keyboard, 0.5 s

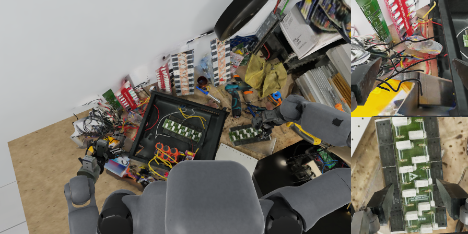R 374 1195 324, -23 97 -4, -17 0 99, 58. L -274 1084 268, 22 57 79, 96 2 -28, 88. Camera 1267, -1 95 32, 100 1 0

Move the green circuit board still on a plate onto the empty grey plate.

R> a5 f22 s2 x15
